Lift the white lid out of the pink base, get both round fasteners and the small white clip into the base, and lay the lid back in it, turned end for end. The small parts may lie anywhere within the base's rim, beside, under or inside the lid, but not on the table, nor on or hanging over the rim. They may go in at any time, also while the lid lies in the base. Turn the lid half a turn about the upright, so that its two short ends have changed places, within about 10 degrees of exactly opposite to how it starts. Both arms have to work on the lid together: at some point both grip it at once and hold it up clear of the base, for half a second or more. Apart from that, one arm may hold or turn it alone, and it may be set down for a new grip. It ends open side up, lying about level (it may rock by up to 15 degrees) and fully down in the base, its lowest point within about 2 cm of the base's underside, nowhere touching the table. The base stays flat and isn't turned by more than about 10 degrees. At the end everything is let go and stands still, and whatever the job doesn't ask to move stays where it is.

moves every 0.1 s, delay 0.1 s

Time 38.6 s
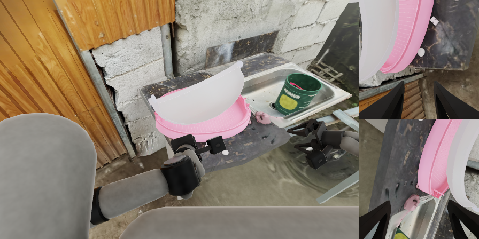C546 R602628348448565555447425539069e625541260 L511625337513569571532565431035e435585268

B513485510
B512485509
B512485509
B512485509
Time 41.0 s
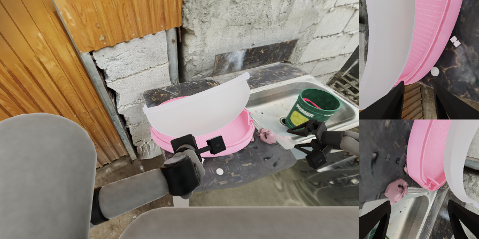C546 R602628348448565555447425539069e624541260 L511625337513569571532565431035e435585268

B512486509
B512486509
B513485510
B513485510
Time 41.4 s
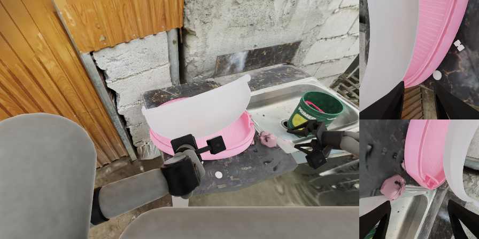C546 R602628348448565555447425539069e625541260 L511625337513569571532565431035e435585268

B513485509
B513485509
B512485509
B512485509
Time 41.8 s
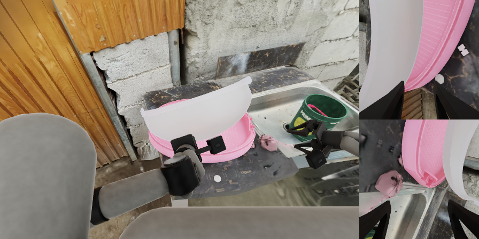C546 R602628348448565555447425539069e625541260 L511625337513569571532565431035e435585268

B512485509
B512485509
B512485509
B513485509
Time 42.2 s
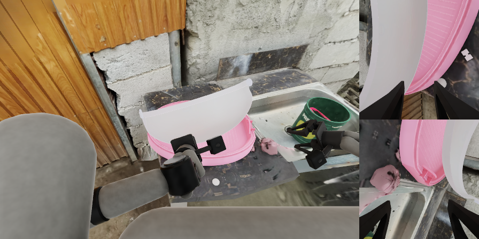C546 R602628348448565555447425539069e624541260 L511625337513569571532565431035e435585268

B513485509
B513485509
B513485509
B512485509
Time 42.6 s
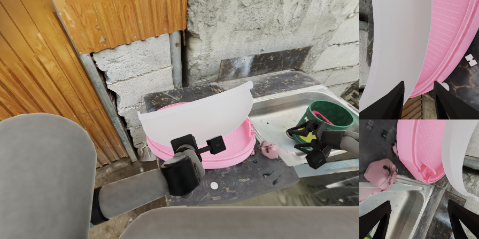C546 R602628348448565555447425539069e625541260 L511625337513569571532565431035e435585268

B512485509
B512485509
B512485509
B512485509
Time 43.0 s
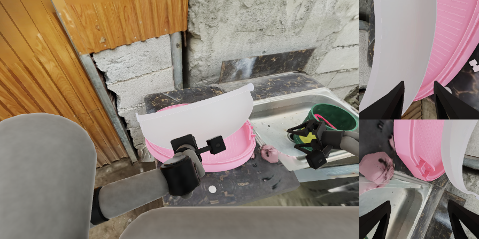C546 R602628348448565555447425539069e624541260 L511625337513569571532565431035e435585268

B512486509
B513486509
B509489506
B506493504
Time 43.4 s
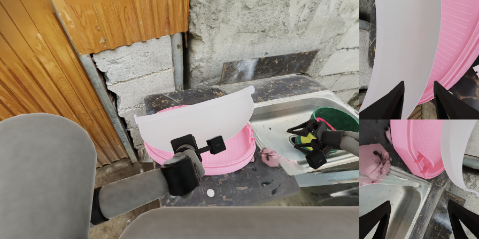C546 R602628348448565555447425539069e624541259 L511625337513569571532565431035e435585267

hold
hold
hold
hold
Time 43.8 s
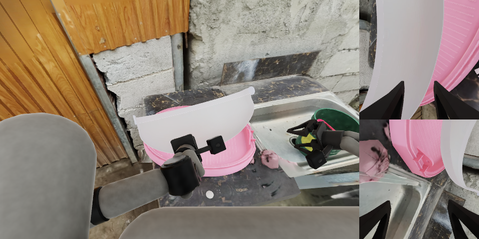C546 R602628348448565555447425539069e625541260 L511625337513569571532565431035e436586268

L504502501
L507504502
L515511506
L522516509500501500500
L531522512
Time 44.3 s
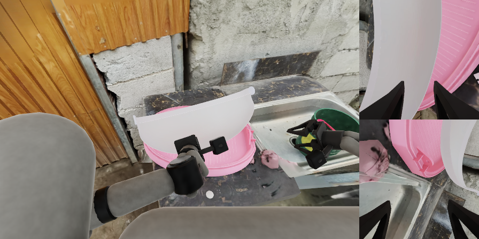C546 R602628348448565555447425539069e625541260 L515631339512570570532565431035e441589270

L538524513
L536521512500502499500
L531517510
L520511507
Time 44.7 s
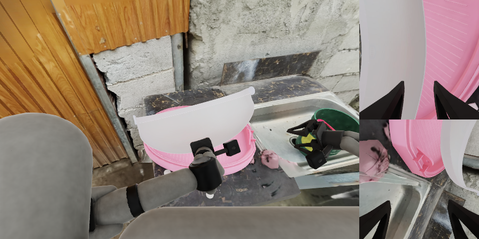C546 R602628348448565555447425539069e625541260 L527640344514570570530564430035e452594273

L514507505
L507501503
L502500502
hold
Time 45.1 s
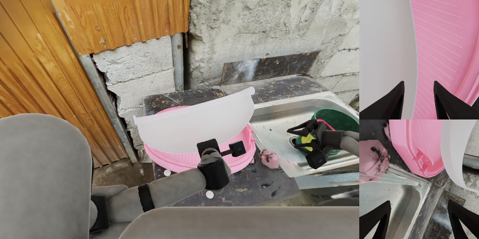C546 R602628348448565555447425539069e625541260 L531642345514570570530564429035e456596274

hold
L499498501
L499498501
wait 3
L503504508
L505509514500499500500
L505510515
L505505507
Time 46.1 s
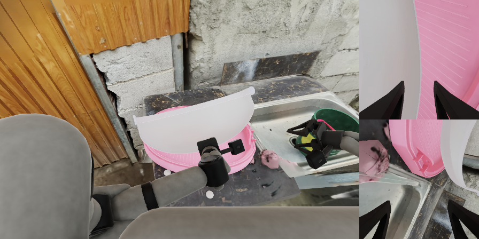C546 R602628348448565555447425539069e625541260 L532645350513569571531565431035e458596275

L504504505
L502506506
L502507506
L502506505
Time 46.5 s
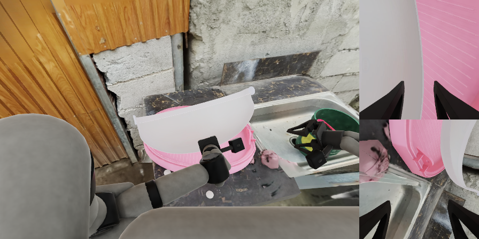C546 R602628348448565555447425539069e625541260 L532647352513569571531565431035e461596276

L503505504
L502505504
L502506504
L502504503
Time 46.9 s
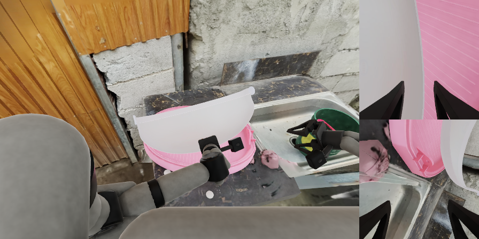C546 R602628348448565555447425539069e625541260 L533649354513569571531565431035e462597276

L501502500499500500464
L502500499499500500464
L501500499499500500479
L501500499500500500495
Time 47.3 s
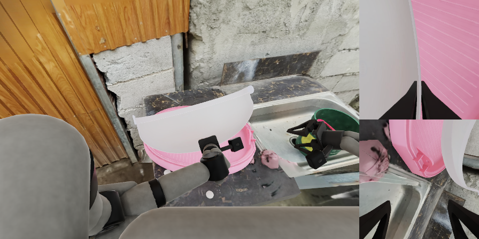C546 R602628348448565555447425539069e625541260 L533649355513569571531565431005e463597276

L500501499500500500495
L500500499499500500495
L500500499
hold
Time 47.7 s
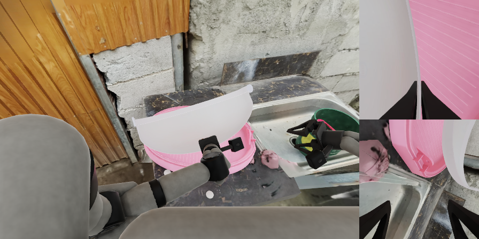C546 R602628348448565555447425539069e625541260 L533649354513569571531565431005e462597277

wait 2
L500494500
L500488500
L500474500501500501496
L500461502503500501496
L499452502504503501496
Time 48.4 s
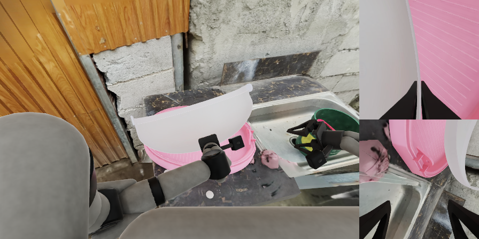C546 R602628348448565555447425539069e625541260 L533643353512571570531564430005e460594279

L496450500504505501496
L489462494504509501496
L484473490503512501495
L477485484501516501496
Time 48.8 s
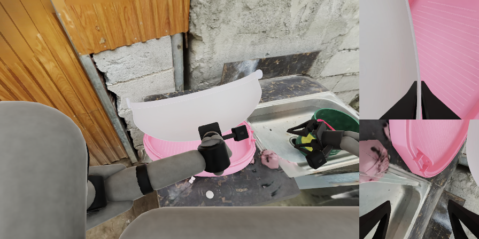C546 R602628348448565555447425539069e625541260 L530628350523569569521566428005e447584281

L474488483501519501496
L470490484502520501496
L469490484502520501496
L469490485501520501496
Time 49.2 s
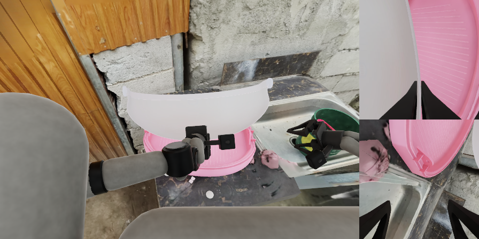C546 R602628348448565555447425539069e625541260 L521625343540568561502566425005e431571277

Re503502495 L470490487501520501496
R496497500500499500500e503502496 L470489490502520501496
R493498495498497500500 L470487493502520501496e481448487
R485493496497492500500 L471488494502520501496e487454490
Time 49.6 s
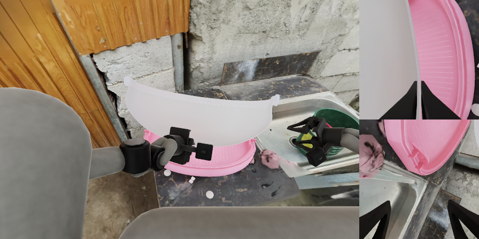C546 R601626348447565555446424537069e625541260 L511622337557568546479566428005e420553270

R479483502499487500500 L470489497502519501496
R470470509502482499500 L472489497502519501496
R464464512502479500500 L473489499502520501496
R460463510502477500500 L476489500502521500496
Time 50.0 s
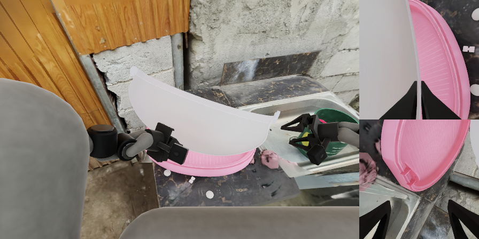C546 R590619348436566539439425526069e624543262 L501620334568568528459566437005e416542268

R460464511502477500500 L476490501501520500496
R462465510501478499500e491522520 L479490502501520500496
R461464511502478500500e487523526 L482490503502520500496
R463470509502481501500 L486489504502521499496
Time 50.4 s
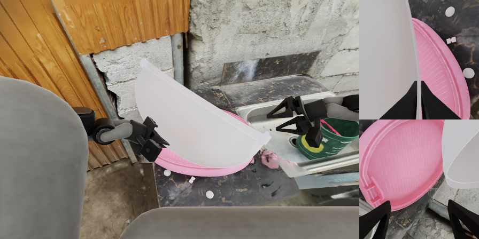C546 R574605350426565517434425505069e621548270 L491617334572569507442566452005e417541270

R466477507501483500500 L486489504501521499496
R466486507502487500500 L490489506501518499496
R464495507502490500500 L493490506501516499496
R466510503501494500500 L498492504501512499496
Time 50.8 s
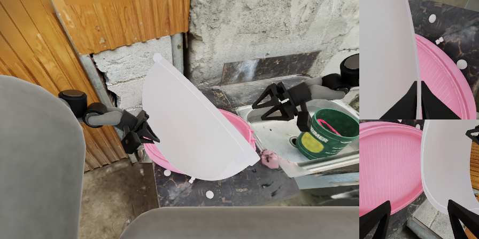C546 R560600352424565503435424492069e615553279 L485615335572569488432566468005e420545276

R469518502500496500500 L500493504501507499496
R480515503e494501506 L502494502501504499496
R487511502e497496503 L501495503
R497500504 L501495502
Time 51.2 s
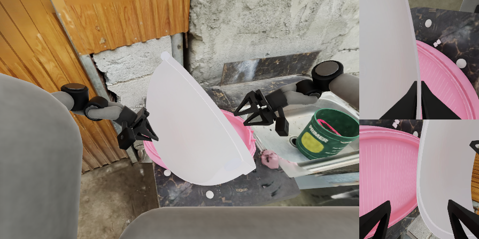C546 R550609350424565497435424491069e611556283 L484614336571569484430566473005e422547280

R502493508503502500500 L501496501
R503495505 L501496501
R503497503 L501496501
R503497503 L501496501
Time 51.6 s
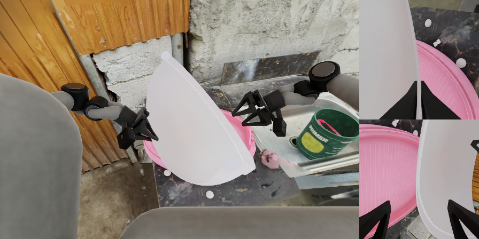C546 R550607352425566499435425490069e611555283 L484614336571569484430566473005e422547280

R503497503 L501497501
R502497503 L501498501
R501499501
hold
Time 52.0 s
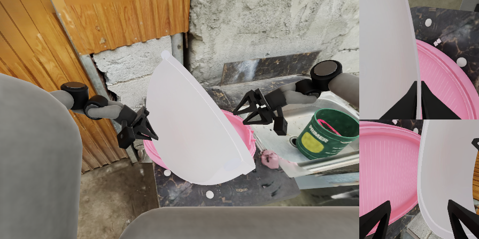C546 R551607352425566500435425490069e611555283 L484613336571569484430566474005e422547280

hold
hold
hold
hold
R493506502500498500476
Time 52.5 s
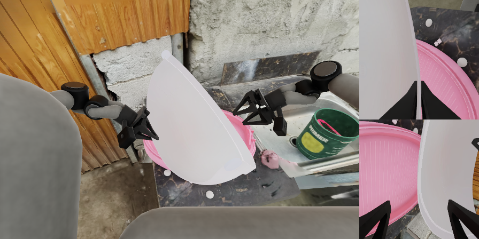C546 R551607352424566500435425490069e611556284 L485613336571569484430566474005e422547280

R487513503499497500476
R482515501498496501486
R487509498498497501500
R490506499
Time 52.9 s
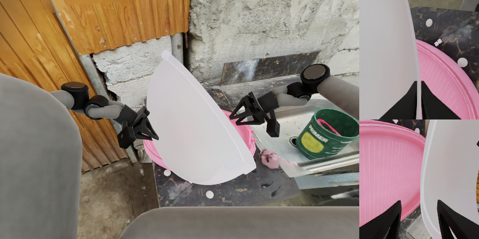C546 R546612354424565498435425489043e608559286 L485613336571569484430566474005e422547280

R491505500
R491507499
R491507498
R493509498e496498504
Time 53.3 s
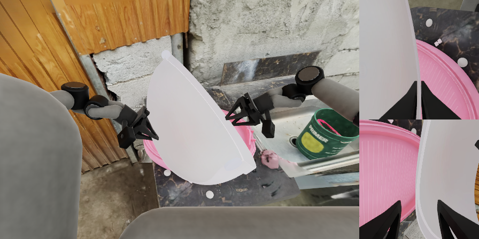C546 R544613354424564497436424489043e607560287 L485613336571569484430566474005e422547280

R492507498e496498504
R493505500
R494500503501499500500
R495500502500499500460
